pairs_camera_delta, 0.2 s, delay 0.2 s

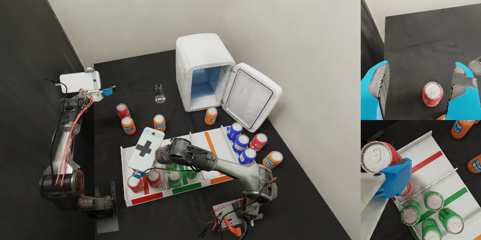R -167 191 754, -56 26 78, 35 -79 51, 73. L -382 -157 907, -10 -37 93, 100 -6 8, 74. Camera 971, 2 -56 -83

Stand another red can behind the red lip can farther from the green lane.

R: position x=-34 y=-29 z=+56 rotation rx=+0.9 ry=+4.9 rz=+6.6 grip=-32 | L: position x=+0 y=+0 z=+0 rotation rx=+0.0 ry=+0.1 rz=+0.0
